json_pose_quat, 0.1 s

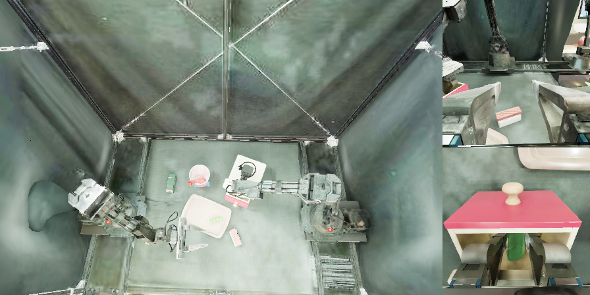R 116 -77 59, 18 -8 -98, 36 93 -1, 25. L -112 67 199, 1 -100 -1, -100 -1 -1, 40. Camera -221 -1 1237, 44 1 -90, 3 -100 0
{"right": {"position": [0.116, -0.077, 0.059], "rotation": [0.095, 0.182, 0.978, -0.023], "gripper": 0.025}, "left": {"position": [-0.112, 0.067, 0.199], "rotation": [0.495, 0.502, -0.501, 0.502], "gripper": 0.040}}

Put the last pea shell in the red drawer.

{"right": {"position": [0.114, -0.077, 0.059], "rotation": [0.100, 0.176, 0.979, -0.024], "gripper": 0.012}, "left": {"position": [-0.113, 0.067, 0.199]}}
